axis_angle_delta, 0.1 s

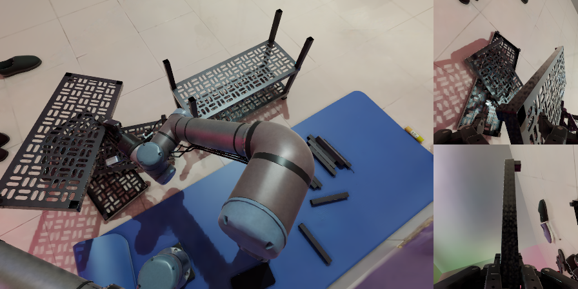R 540 182 301, 92 38 10, -5 36 -93, 22. L 363 480 407, 48 -43 -76, 38 -68 63, 76. Camera -2 24 1003, 34 -20 -92, -51 -86 0

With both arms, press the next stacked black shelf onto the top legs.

right position: 0.0 0.0 0.0; gripper: 0.0
left position: -1.5 -0.8 -0.1; rotation: -0.08 -0.39 0.92 16.4; gripper: 7.6
